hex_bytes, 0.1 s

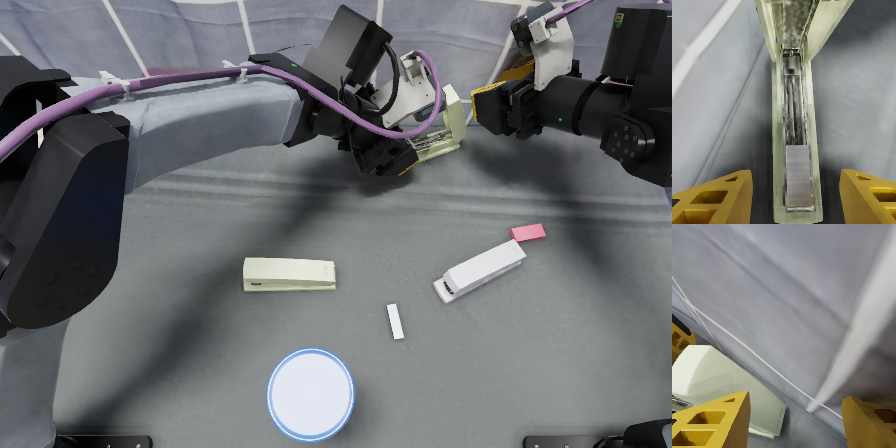R 202 434 389, -50 52 69, 81 1 59, 43. L 92 509 356, 63 74 23, 35 -1 -93, 41. Camera 554, 0 91 41, 100 0 0

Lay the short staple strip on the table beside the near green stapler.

8008008008008008008B18047FF7FF8008008008FD
